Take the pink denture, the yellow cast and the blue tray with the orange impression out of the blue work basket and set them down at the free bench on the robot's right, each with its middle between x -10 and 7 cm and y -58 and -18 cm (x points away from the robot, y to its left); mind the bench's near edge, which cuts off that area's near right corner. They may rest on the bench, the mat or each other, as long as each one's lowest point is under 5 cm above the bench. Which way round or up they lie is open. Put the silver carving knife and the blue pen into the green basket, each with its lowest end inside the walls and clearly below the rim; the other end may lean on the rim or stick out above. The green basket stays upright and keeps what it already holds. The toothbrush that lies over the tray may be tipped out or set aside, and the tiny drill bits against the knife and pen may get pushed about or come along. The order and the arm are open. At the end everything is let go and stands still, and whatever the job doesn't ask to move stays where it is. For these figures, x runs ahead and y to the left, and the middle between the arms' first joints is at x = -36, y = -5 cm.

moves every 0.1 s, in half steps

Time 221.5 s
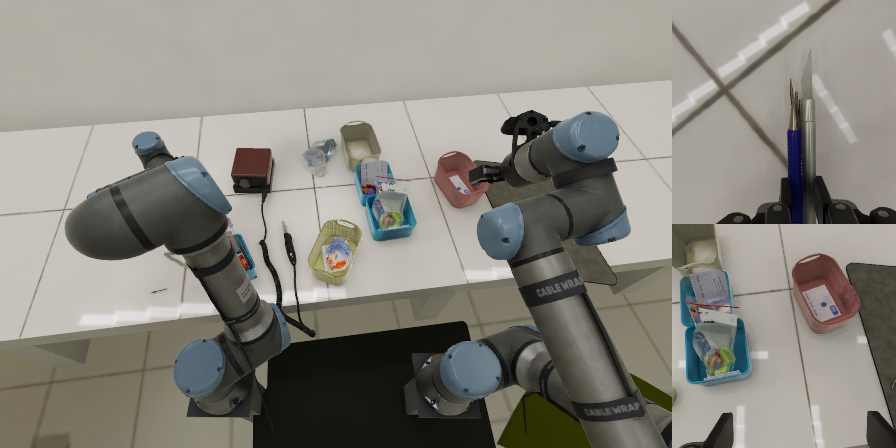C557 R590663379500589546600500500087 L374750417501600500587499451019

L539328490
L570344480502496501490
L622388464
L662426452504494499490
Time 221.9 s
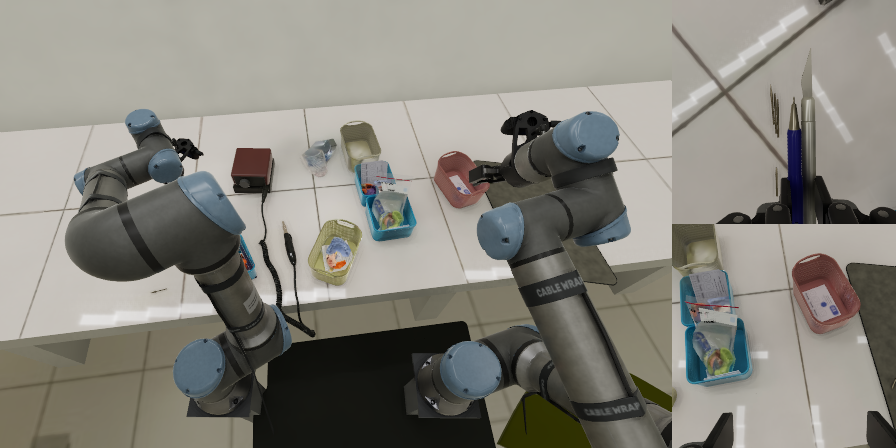C557 R590663379500589546600500500087 L381731415500600500588500452019

L694458440504492499490
L713480434505492498490
L723490431505492498490
L727494430505492498490
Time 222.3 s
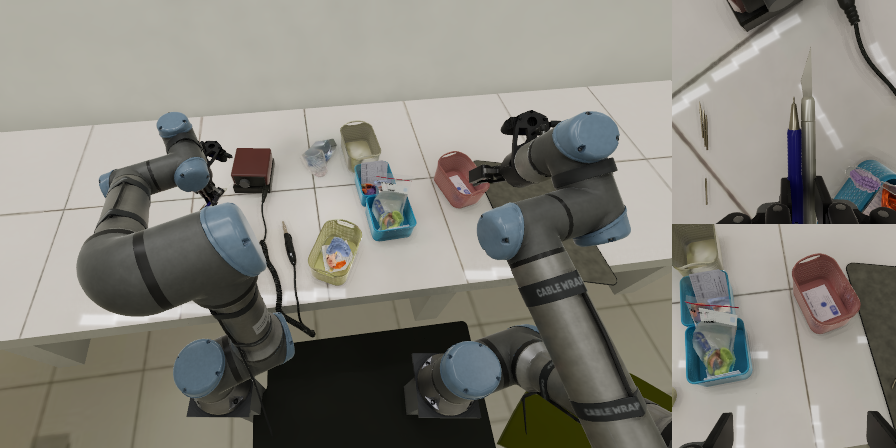C557 R590663379500589546600500500087 L406728408501600502589500455019

L730496429505492498490
L730498429505492498490
L730498429505492498490
L730498429507492498490
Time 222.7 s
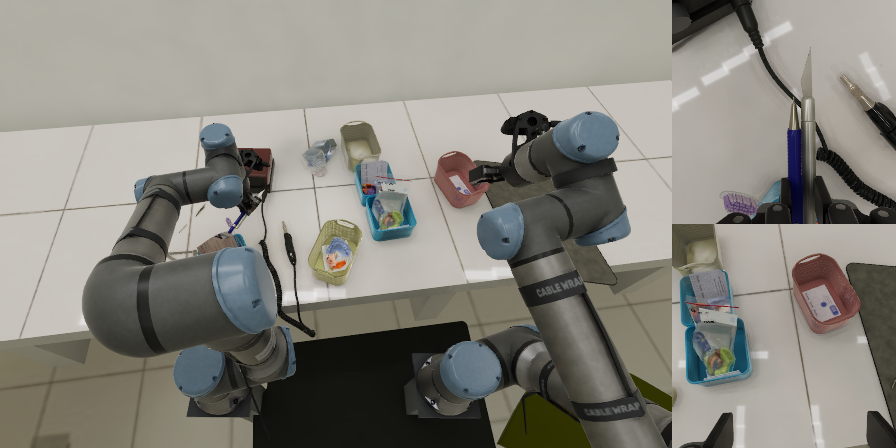C557 R590663379500589546600500500087 L434727400502600504591500458019

L730498429507492498490
L730498427507492498490
L728498429505492498490
L728498429505492498490
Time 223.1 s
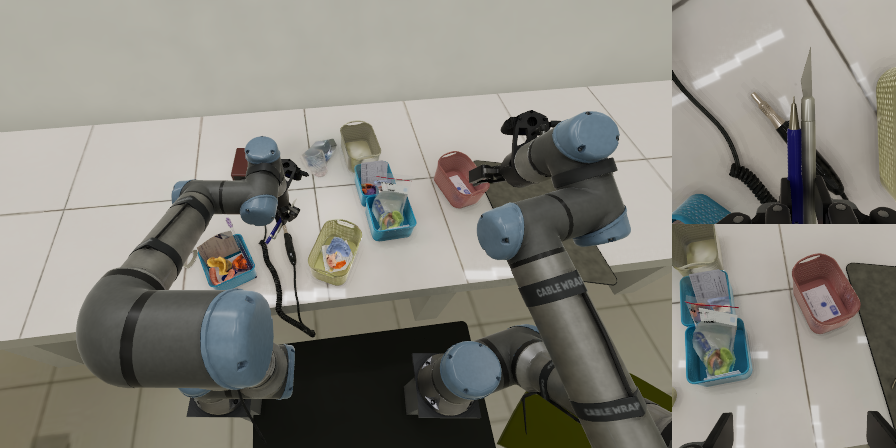C557 R590663379500589546600500500087 L462727392502600507592501461019

L711498433505492498490
L697498437505492498490
L668498448505494498490
L644498457505494498490
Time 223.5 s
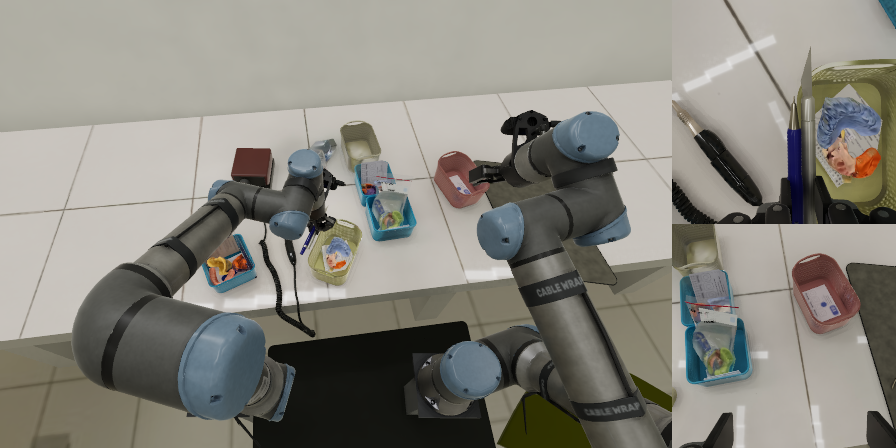C557 R590663379500589546600500500087 L486728384503600508593500464019

L609498468
L580498477
L551496486
L530496491
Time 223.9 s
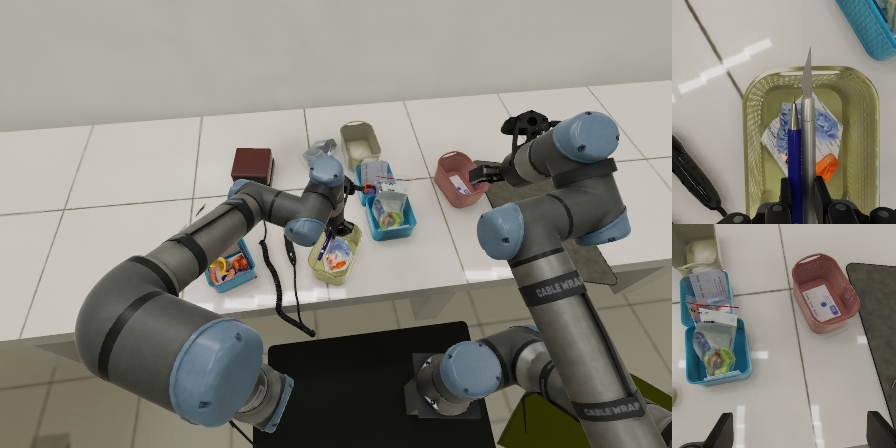C557 R590663379500589546600500500087 L496728381503599510594500465019

L518496498
L509498499
L504498501
hold
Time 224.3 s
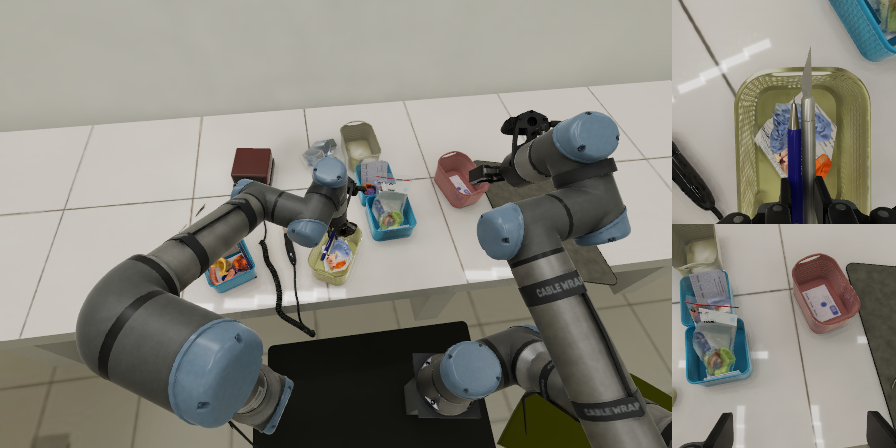C557 R590663379500589546600500500087 L498727381503599510594500465019

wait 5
L501510498510500497490
L503518499520500492490
L504536495539500486490
L505548493553500480490
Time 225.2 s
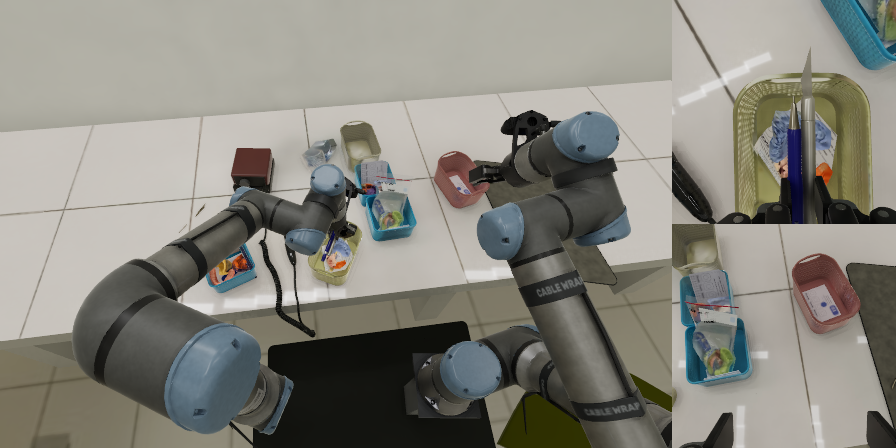C557 R590663379500589546600500500087 L498729381506598518594500465019

L505562491557500477490
L504570489556500479490
L502582488541500485490
L500592487527500490490
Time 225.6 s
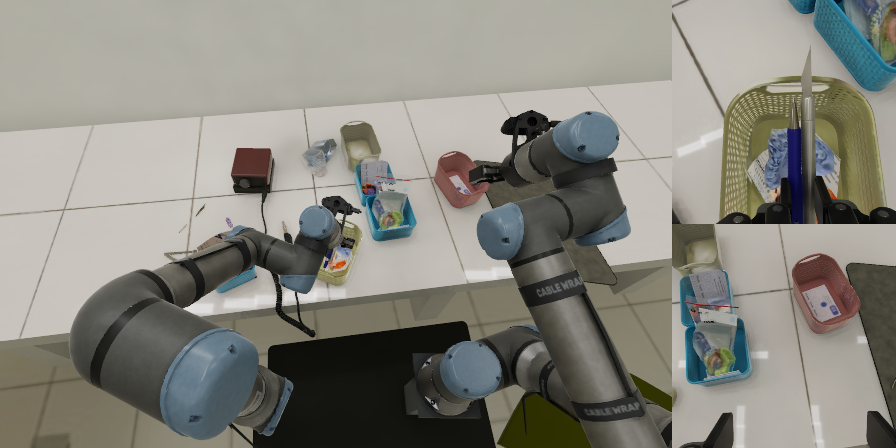C557 R590663379500589546600500500087 L499738381514591539594500465019

L498586489515500494490
L499578491507500498490
L498562493
L498550495
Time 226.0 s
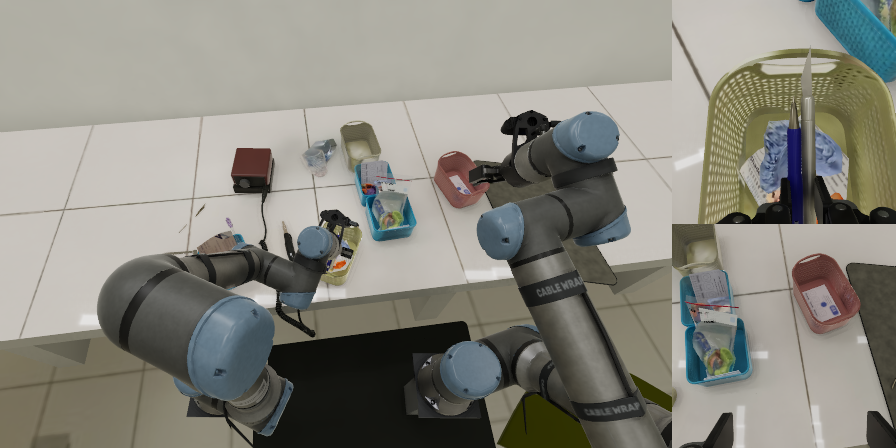C557 R590663379500589546600500500087 L499747380516589543594500465019

L499534496500500500515
L499522496500500500515
L499512496498500499515
L499506496498500499515
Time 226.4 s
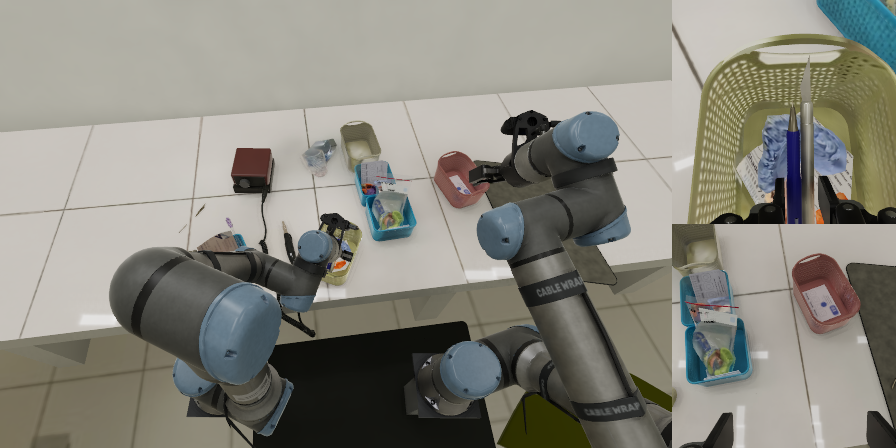C557 R590663379500589546600500500087 L499750380516589544594500465030

L499504496498500499507
L499504497
L499502497
hold
